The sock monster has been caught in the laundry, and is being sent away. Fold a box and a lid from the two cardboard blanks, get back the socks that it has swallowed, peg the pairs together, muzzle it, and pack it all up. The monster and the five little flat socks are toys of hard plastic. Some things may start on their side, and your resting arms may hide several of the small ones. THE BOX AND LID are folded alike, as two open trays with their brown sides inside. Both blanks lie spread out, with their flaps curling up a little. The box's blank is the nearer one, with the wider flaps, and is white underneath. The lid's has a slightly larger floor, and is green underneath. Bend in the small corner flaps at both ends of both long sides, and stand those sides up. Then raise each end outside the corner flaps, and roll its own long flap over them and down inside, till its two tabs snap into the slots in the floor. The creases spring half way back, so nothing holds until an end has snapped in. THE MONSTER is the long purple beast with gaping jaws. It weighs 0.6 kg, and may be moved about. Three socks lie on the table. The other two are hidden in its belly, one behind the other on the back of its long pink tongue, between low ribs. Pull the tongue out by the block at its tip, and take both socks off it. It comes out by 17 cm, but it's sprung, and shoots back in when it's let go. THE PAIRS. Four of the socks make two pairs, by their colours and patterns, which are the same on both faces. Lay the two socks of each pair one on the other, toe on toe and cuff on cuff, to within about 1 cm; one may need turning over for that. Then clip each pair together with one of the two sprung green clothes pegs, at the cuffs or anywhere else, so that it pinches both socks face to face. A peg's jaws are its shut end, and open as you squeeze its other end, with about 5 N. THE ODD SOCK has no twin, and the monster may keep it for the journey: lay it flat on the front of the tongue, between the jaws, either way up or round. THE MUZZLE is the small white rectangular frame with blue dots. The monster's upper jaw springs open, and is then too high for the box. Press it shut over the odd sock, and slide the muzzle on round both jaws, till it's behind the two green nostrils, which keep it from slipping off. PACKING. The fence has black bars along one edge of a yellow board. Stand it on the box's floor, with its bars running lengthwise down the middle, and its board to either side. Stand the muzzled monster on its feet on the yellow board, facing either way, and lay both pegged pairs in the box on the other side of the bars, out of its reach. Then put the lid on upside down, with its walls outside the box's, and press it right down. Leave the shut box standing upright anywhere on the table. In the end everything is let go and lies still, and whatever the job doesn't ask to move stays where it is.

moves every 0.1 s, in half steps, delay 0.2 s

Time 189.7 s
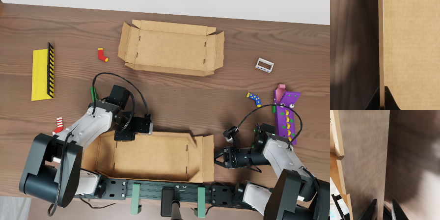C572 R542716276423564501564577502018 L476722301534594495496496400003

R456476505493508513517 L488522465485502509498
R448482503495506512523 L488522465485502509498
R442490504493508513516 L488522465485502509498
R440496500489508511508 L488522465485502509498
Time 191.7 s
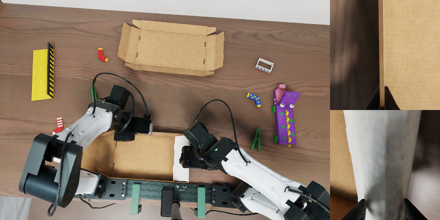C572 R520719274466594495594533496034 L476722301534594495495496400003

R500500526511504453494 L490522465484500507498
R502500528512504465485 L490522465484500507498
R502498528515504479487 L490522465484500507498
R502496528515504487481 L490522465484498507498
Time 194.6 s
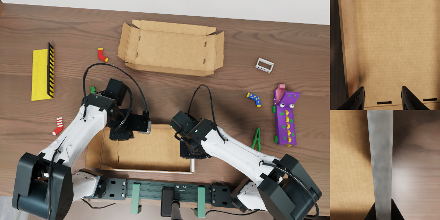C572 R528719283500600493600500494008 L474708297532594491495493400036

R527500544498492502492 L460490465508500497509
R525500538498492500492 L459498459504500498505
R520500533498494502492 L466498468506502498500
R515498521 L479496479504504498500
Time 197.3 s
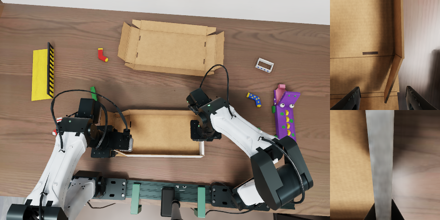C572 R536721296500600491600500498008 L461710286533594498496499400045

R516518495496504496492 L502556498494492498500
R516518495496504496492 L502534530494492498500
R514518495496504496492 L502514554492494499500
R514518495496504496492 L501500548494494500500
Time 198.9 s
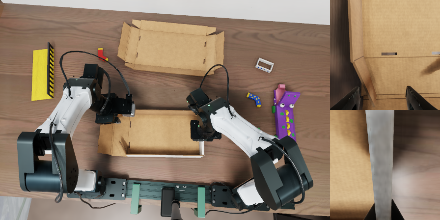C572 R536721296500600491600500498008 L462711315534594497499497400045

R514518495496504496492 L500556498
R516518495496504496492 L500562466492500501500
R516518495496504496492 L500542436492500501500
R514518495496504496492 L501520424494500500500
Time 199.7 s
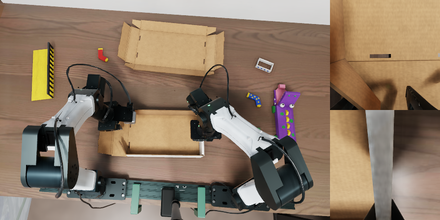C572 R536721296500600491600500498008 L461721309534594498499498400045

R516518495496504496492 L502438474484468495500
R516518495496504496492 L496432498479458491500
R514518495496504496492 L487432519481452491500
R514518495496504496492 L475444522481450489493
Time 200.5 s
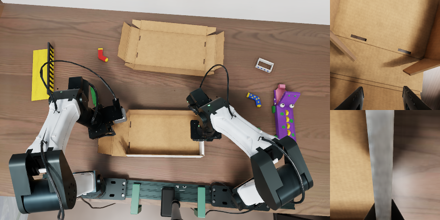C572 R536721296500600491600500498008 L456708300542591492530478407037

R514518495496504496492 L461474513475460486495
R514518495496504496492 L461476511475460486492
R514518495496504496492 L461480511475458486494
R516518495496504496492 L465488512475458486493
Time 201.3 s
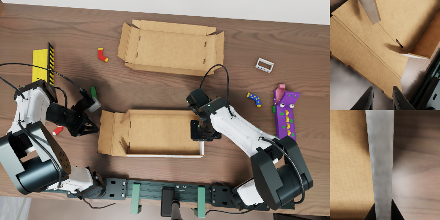C572 R536721296500600491600500498008 L443704300560580489559447439019

R514518495496504496492 L475510512469456486495
R514518495496504496492 L475512512469456486495
R514518495496504496492 L475514512469456486500
R516518495496504496492 L485528511471460488500
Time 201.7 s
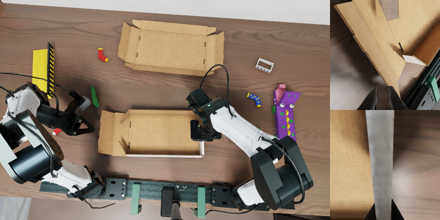C572 R536721296500600491600500498008 L439707300567573491565435461011

R516518495496504494492 L493536511475466490500
R516518495496504494492 L499540510477472490500
R514518495496504496492 L506526500481480491500
R514518495496504496492 L508524499483484491500
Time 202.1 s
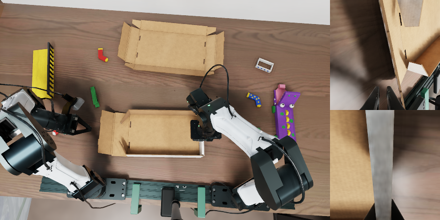C572 R536721296500600491600500498008 L436712302572569496567429481008

R514518495496504496492 L506522500485486493500
R514518495496504496492 L506524500485486493500
R516518495496504496492 L506522498485488493500
R516518495496504496492 L506520498485488493500
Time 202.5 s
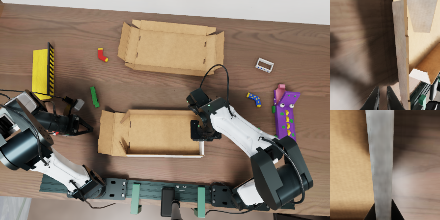C572 R536721296500600491600500498008 L436716302574567498566426489008

R514518495496504496492 L506520498487488493500
R514518495496504496492 L506520498487488493500
R514518495496504496492 L506516498488490495500
R516518495496504496492 L506512498490492495500
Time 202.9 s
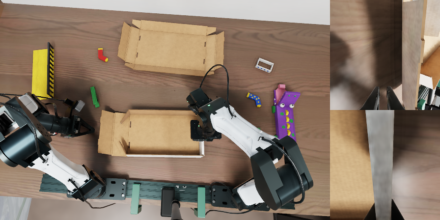C572 R536721296500600491600500498008 L437719302575566499565425494008

R516518495496504494492 L504508498492494497500
R514518495496504496492 L504506498492496497500
R514518495496504496492 L504504498492496497500
R514518495496504496492 L504504498494496496500
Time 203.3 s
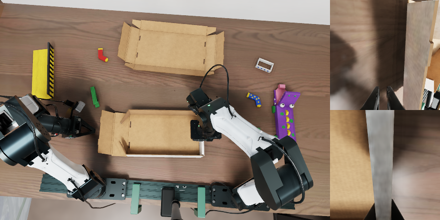C572 R536721296500600491600500498008 L437720302576565500565424497008

R514518495496504496492 L504504498494496496500
R516518495496504496492 L504504498494498496500
R516518495496504496492 L502504498494498496500
R516518495496504494492 L502504498494498496500
R514518495496504494492 L502504498494498496500
R514518495496504496492 L502504498494496496500
R514518495496504496492 L502504498494496496500
R516518495496504494492 L502504498494498496500
R516518495496504494492 L504504498494498496500
R514518495496504496492 L504504498494498498500
R514518495496504496492 L502504498494498498500
R514518495496504496492 L502504498494498498500
R514518495496504496492 L502504498494498498500
R516518495496504494492 L502504498494498498500
R516518495496504494492 L502504498494498498500
R514518495496504496492 L502504498494498498500
R514518495496504496492 L502504498494498498500
R516518495496504496492 L502504498494498498500
R516518495496504496492
R514518495496504496492
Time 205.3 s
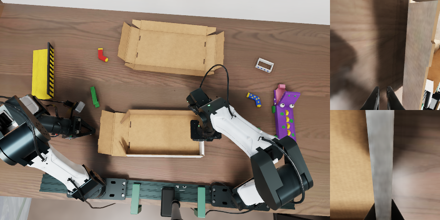C572 R536721296500600491600500498008 L437720302576565500565424499008

R514518495496504496492
R514518495496504496492
R514518495496504496492 L530498500
R516518495496504496492 L558494500
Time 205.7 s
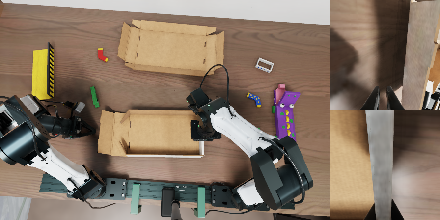C572 R536721296500600491600500498008 L437720302577564499564423501008

R516518495496504496492 L574472499500500494507
R514518495496504494492 L573448507503498492507
R514518495496504494492 L555448512505496492520
R516518495496504496492 L547454509503496490517
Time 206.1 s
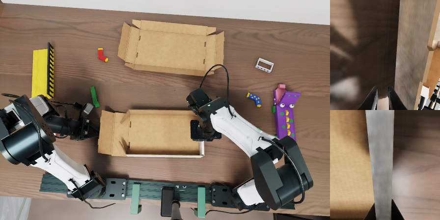C572 R536721296500600491600500498008 L445720300577563497563423501013

R514518495496504496492 L544462505501496490524
R516518495496504494492 L548466503503496490517
R516518495496504494492 L558474504503496490524
R514518495496504496492 L564482504503498490516
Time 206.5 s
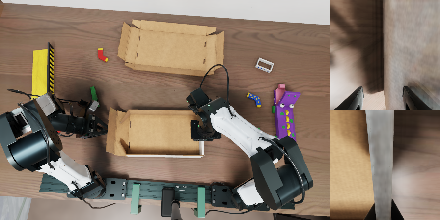C572 R536721296500600491600500498008 L452715301580561497561420501043

R514518495496504496492 L566488504501496490508
R514518495496504496492 L564488504501496490500
R514518495496504496492 L560488504499496492500
R516518495496504496492 L558490504500496494500
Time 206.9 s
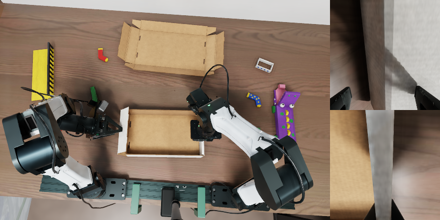C572 R536721296500600490600500498008 L461715301581558497558419500062

R516518495496504496492 L548492503499494508492
R514518495496504496492 L538494499497494520492
R514518495496504496492 L524496498496494532490
R514518495496504496492 L510506495493494543494
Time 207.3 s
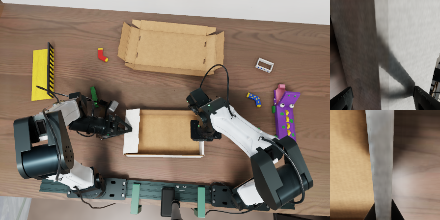C572 R536721296500600490600500498008 L470715301581559498559419498057

R516518495496504496492 L506508496493494547492
R516518495496504496492 L506510496495494548495
R514518495496504494492 L504512494495494550492
R514518495496504496492 L502512494497494550494
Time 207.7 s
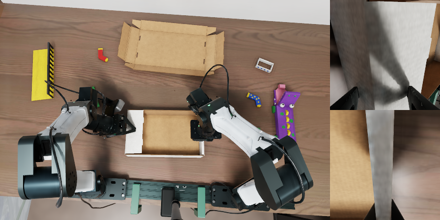C572 R536721296500600490600500498008 L472716302565576499576435498047

R514518495496504496492 L500512496497494550492
R514518495496504496492 L498510498497494548494
R514518495496504496492 L496508500499494548491
R514518495496504496492 L494504504501496550494
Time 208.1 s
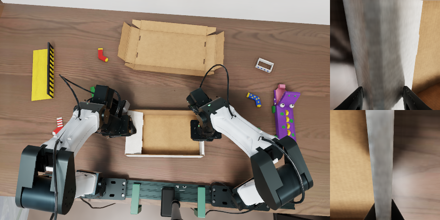C572 R537721296500600490600500498008 L472719301542591498591458499038

R514518495496504496492 L494504504501496550491
R514518495496504496492 L492506505501496550493
R514518495496504496492 L490504507503496538484
R514518495496504496492 L488500507504496526487
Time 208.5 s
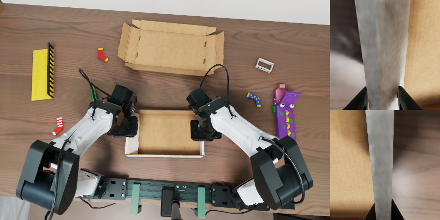C572 R537721296500600490600500498008 L471721301516599498599484498027

R514518495496504496492 L490498507505496516481
R514518495496504496492 L492498507505498512485
R514518495496504496492 L498498506502498506493
R514518495496506494492 L498496506502500506492
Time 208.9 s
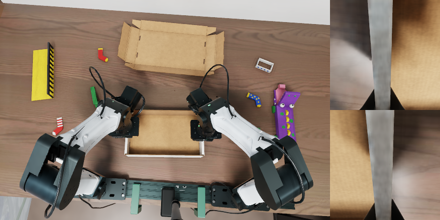C572 R536721296500600490600500499008 L468722301502600498600498500008

R514518495496506494492 L500496504502500504492
R514518495496504496492 L500496506
R514518495496504496492 L500496506
R516518495496504494492 L500496506
R514518495496506494492 L500496506
R514518495496506496492 L500496506
R514518495496504496492 L500496506
R516518495496504494492 L500496506
R514518495496504494492 L500496506
R514518495496506494492 L500496506
R514518495496506494492 L500496506
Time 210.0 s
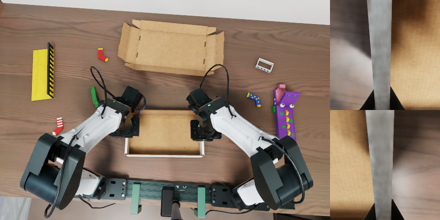C572 R536721296500600491600500499008 L468722301501600498600499500009

R514518495496504496492 L500496506
R514518495496504496492 L500496506
R514518495496504494492 L500496506
R514518495496504494492 L500496506
R514518495496506496492 L500496506
R514518495496504496492 L500498506
R514518495496504494492 L500498506
R514518495496504494492 L500498504
R514518495496506496492 L500498504
R514518495496506496492 L500496504
R516518495496504494492 L498498504
R514518495496504494492 L500498504
R510514495496504496514 L500496504
R508508497498502498507 L498496504
R504504498498502498519 L500498504
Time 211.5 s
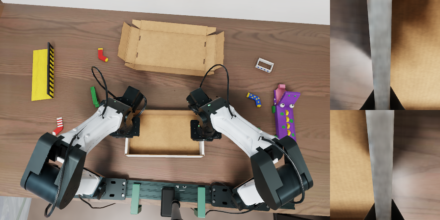C572 R536721296500600491600500499009 L468722301500600498600500500009

R498492498502500502512 L500498504
R498462498502500502507
R498432500
R494426506504502506500
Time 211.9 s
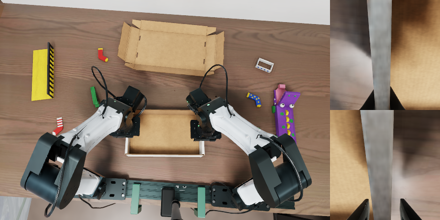C572 R537722296501599489600499499029 L468722301500600498600500500009

R489416519511500507500 L491496489
R493412513508498505500 L482494475
R495424512508498505500 L480494471500502500492
R492436537514482505509 L467496450
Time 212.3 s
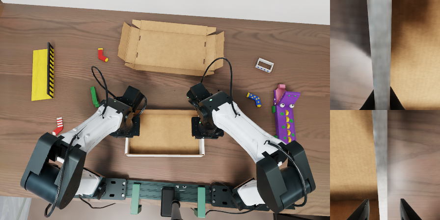C572 R537712296502599488600498499029 L468721301500600499600500500009

R494446555518468503509 L458502437
R492456567520456501512 L451504425498506498492
R497470570518452497509 L449504425498508498492
R503484568514450493512 L451506425498508498492
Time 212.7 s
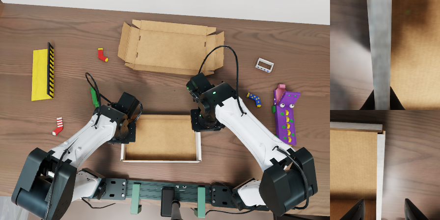C572 R535701303501600496600500508039 L464720294499600499600501501009

R505486570516450493508 L453508427498508498492
R501488574518448495511 L460514439498508498492
R501488576518448495508 L466520448498510498492
R499492574518448493512 L479518463498510500492
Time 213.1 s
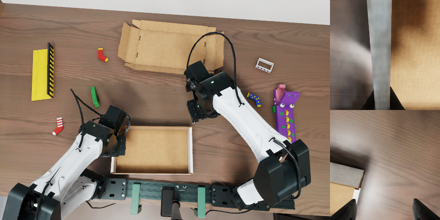C572 R534699314503600505595496532055 L457720283500600500600500500009

R501494574518446493509 L488514475496508500492
R501496572516446493511 L493514478494506500492
R501496574516446493507 L492514476492506501492
R499496574516446495510 L492514476492506501492
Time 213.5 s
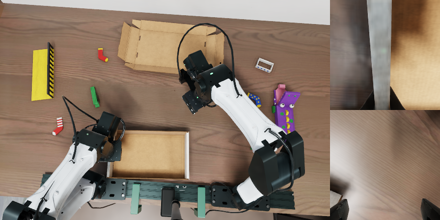C572 R532698326502599517583489555070 L454720281500600502600500499009

R497496572516446495507 L493514478492506501492
R497498570516446495509 L493514478492506501492
R495498571516446495506 L493514478492506501492
R495504571516446495506 L493514478494506500492
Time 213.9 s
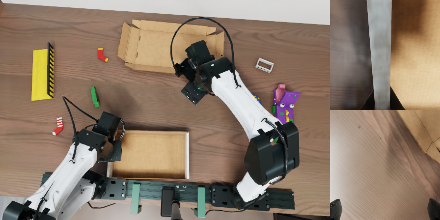C572 R532698339499596527566481573083 L454720281500600502600500499009

R493508571514446497500 L493514478494506500492
R490516567514444497500 L493514478492506501492
R486520567514444497500 L493514478492506501492
R486522563512446497500 L493514478492506501492
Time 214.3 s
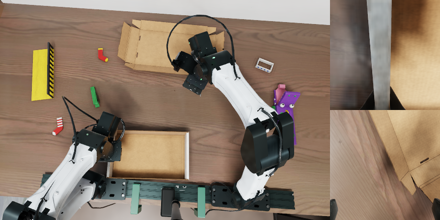C572 R531700352495593536545470584090 L454720281500600502600500499009

R488520555510450499500 L495514478492506501492
R489516545508458501500 L495514478492504501492
R490518529506468504500 L495512478494504500492
R489520519504478506500 L495512478494504500492
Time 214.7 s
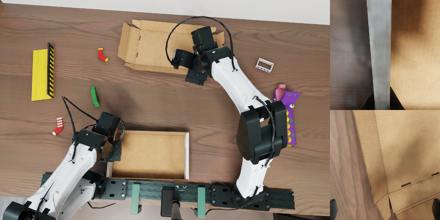C572 R530704362489591540522463590090 L454720281500600502600500498009

R493522509500484506500 L495514478492504501492
R496528502496490504500 L495514478492504501492
R500532498496492504500 L495514478492504501492
R500532498496494504500 L495512478492504501492
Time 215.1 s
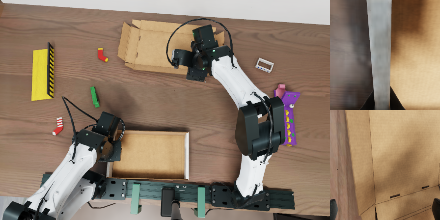C572 R529706366484589543512458590090 L454720281500600502600500498009

R502534494494494504500 L495512478494504500492
R501540490492494505500 L495512478494504500492
R503538488490496505500 L495512478492504501492
R503532486490496505500 L495512478492504501492
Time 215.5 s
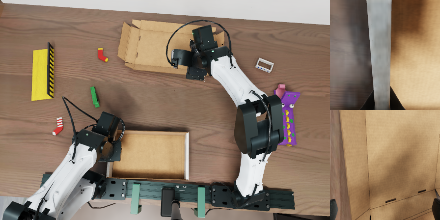C572 R528707369483588545510456589090 L454720281500600502600500498009

R503526486490498505500 L495512478492504501492
R503522486492498505500 L495512478492504501492
R503522486492498507500 L495512478492504501492
R503522486490498507500 L495512478492504501492
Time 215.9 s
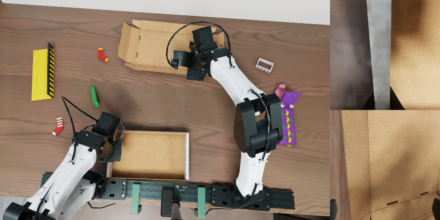C572 R528709369483588545509456589090 L454720281500600502600500498009

R503522486490498505500 L495512478492504501492
R503520486492498505500 L495512478492504501492
R503520486492498505500 L495512478492504501492
R503520486490500505500 L495512478492504501492
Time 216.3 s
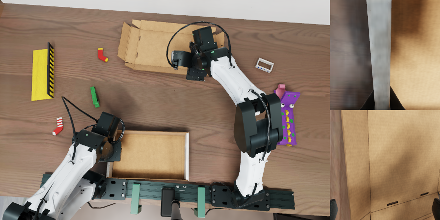C572 R528709369483588545508456589090 L454720281500600502600500498009

R503520486490500505500 L495510478492504501492
R503520486492500505500 L495510478492502501492
R503520488492500505500 L495510478492502501492
R503520486492500505500 L495510478492502501492
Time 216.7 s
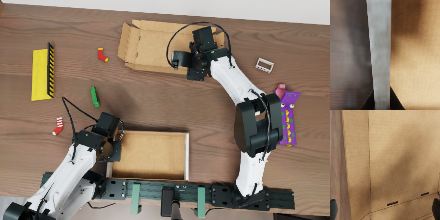C572 R528709368483588544508456590090 L454721281501600503600499497009

R503520486492498505500 L495510478492502503492
R503520486492500505500 L495510478492502503492
R503520486492500505500 L495510478492502503492
R503520486492500505500 L495510478492502503492
R503520486492500505500 L493510478492502503492
R503520486492498505500 L493510478492502503492
R503516490492500505500 L493510478492502503492
R501514492494500504500 L495510478492502503492
R501512492494500504500 L495510478492502503492
R501514492494500504500 L495510478492502503492
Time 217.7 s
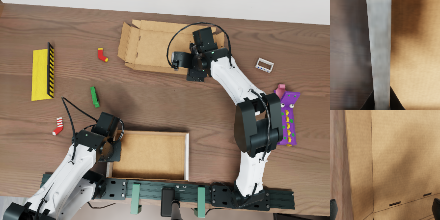C572 R528710368483588544508457590090 L454721281501600503600499497009

R501512492494500504500 L493510478492502503492
R501512492494500504500 L493510478492502503492
R492532501494500504500 L495508484494502500514
R483550511494502504500 L497506490496502500507
R485566509494502504500 L500502496498502500520
R488568503494502504500 L507492518506500498512
R492538499496502506500 L507462518508498497508
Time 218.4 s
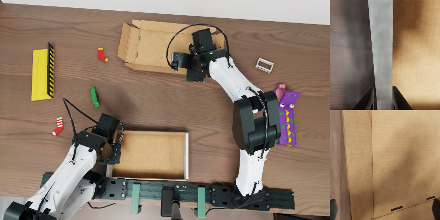C572 R528715369483589543508458590090 L453722278500600499600500496020

R495526488494502504500 L507432516508498497500
R495518488494502504500 L510424527512498495500
R495516488494502504500 L517418547518500493500
R495514488494502504500 L517414547516504493500
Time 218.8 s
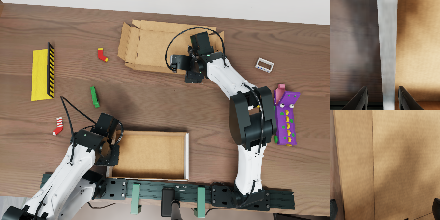C572 R528720371483588544508457590090 L453717277499600496600501496030

R495516488494502504500 L517426543514504493500
R495516488494502504500 L528454562517512491495
R495516488494502504500 L537478578517518489495
R495516486492502505500 L544488591517524487500
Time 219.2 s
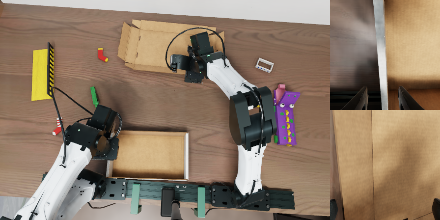C572 R528720371482588544508457590090 L454707281500600501600500494029

R495514486492502505500 L537486572515520489500
R495512488494502504500 L539484572517522487495
R495512488494502504500 L544484583519524485495
R495512488494502502500 L551486599521528485500
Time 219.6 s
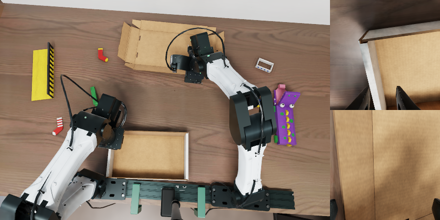C572 R528720371482588544509457590090 L458708291503600504599498484025

R495510490494500504500 L539486576517522487500
R495510490 L539484574517522487495
R495508490 L544484583517524485495
R495510490 L551484601519526483500
